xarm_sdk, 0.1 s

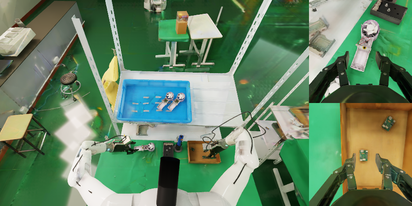R 415 -374 63, 6 28 -96, 100 -2 6, 44. L 479 183 87, 31 -67 -67, -90 -43 1, 59. Camera -78 49 1335, 63 -1 -78, -1 -100 1
right.set_servo_cartesian([414.8, -374.4, 63.3, 176.5, -16.5, 89.8])
right.set_gripper_position(397)
left.set_servo_cartesian([479.3, 182.6, 87.3, 179.3, -47.7, -64.3])
left.set_gripper_position(530)

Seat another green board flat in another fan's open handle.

right.set_servo_cartesian([413.1, -375.5, 56.6, 177.0, -15.6, 89.6])
right.set_gripper_position(405)
left.set_servo_cartesian([482.7, 182.0, 78.5, 179.6, -48.1, -64.4])
left.set_gripper_position(532)
